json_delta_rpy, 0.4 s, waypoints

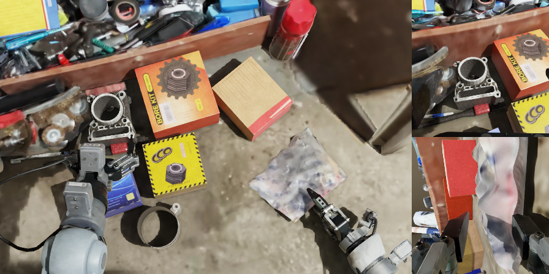R 300 -218 43, 82 49 -29, -24 -16 -96, 42. L 434 212 246, 83 -12 -55, -13 -99 1, 101. Camera 146 39 1333, 24 -2 -97, -9 -100 0

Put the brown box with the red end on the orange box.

{"right": {"position": {"x": -42.5, "y": -26.3, "z": 0.0}, "rotation": {"roll": -0.6, "pitch": 0.8, "yaw": -1.1}}}
